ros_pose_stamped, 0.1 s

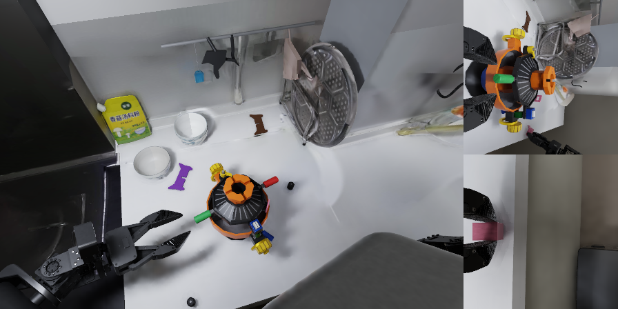R 211 -370 20, 34 1 -94, -4 100 0, 25. L 372 140 167, 25 -93 -25, -97 -26 0, 43. Camera 143 81 766, 54 -15 -83, -26 -97 0
right_pose: {position: {x: 0.2114, y: -0.3704, z: 0.0199}, orientation: {x: -0.019, y: 0.985, z: 0.004, w: 0.174}}
right_gripper: {position: 0.0253}
left_pose: {position: {x: 0.3715, y: 0.1398, z: 0.1672}, orientation: {x: 0.628, y: -0.482, z: 0.484, w: 0.373}}
left_gripper: {position: 0.0426}

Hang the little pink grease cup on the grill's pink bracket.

right_pose: {position: {x: 0.2106, y: -0.3703, z: 0.0201}, orientation: {x: -0.020, y: 0.985, z: 0.004, w: 0.174}}
right_gripper: {position: 0.0000}
left_pose: {position: {x: 0.3717, y: 0.1397, z: 0.1673}, orientation: {x: 0.629, y: -0.482, z: 0.484, w: 0.372}}
left_gripper: {position: 0.0425}
